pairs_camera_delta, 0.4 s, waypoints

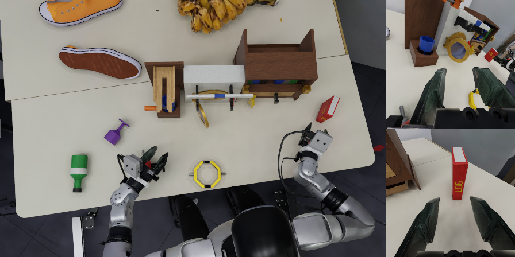R 396 1 1066, 41 -75 51, 90 43 -8, 46. L -95 67 982, 58 -76 31, 77 39 -50, 41. Camera 1106, 0 -20 -98

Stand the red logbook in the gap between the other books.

R: position x=+6 y=-2 z=-3 rotation rx=+0.6 ry=+1.2 rz=+0.8 grip=+1 | L: position x=+0 y=+0 z=+0 rotation rx=+0.0 ry=+0.1 rz=+0.0 grip=+1
